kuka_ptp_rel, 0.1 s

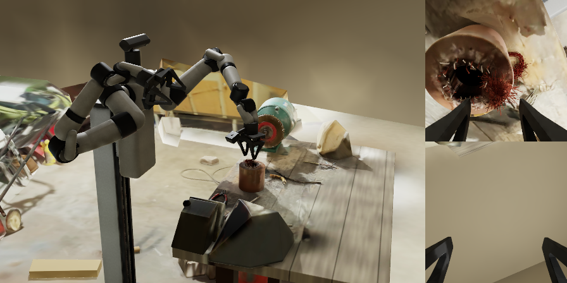R joints 37 65 126 -142 16 -51 -75, 277 -261 423, 93 0 -38, 13 94 31, 89. L joints 48 162 85 -111 47 22 -67, 448 43 123, 0 -1 -100, -84 54 -1, 48. Camera 895 -1664 819, -31 89 -34, 94 33 0

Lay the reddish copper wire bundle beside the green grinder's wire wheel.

L: PTP_REL {A1 0.22, A2 0.24, A3 -0.33, A4 0.05, A5 -0.16, A6 -0.30, A7 0.60}
L: GRIP(47.9)
